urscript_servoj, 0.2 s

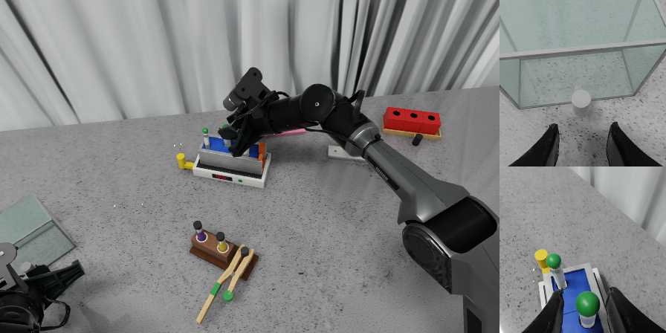R joints 19 124 -115 42 45 -56, 511 23 129, 46 68 -57, 83 -56 0, 27. L joints -1 54 -35 32 37 -49, 254 372 95, 67 37 -65, 48 -88 0, 33. Camera 8 50 657, 60 -8 -80, -14 -99 0
servoj([0.3300, 2.1620, -2.0141, 0.7292, 0.7903, -0.9789]) # right
rq_move(185) # right
servoj([-0.0107, 0.9344, -0.6029, 0.5585, 0.6477, -0.8564]) # left
rq_move(169) # left

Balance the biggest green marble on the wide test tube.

servoj([0.3239, 2.1434, -2.0160, 0.7199, 0.8091, -0.9670]) # right
rq_move(184) # right
rq_move(168) # left
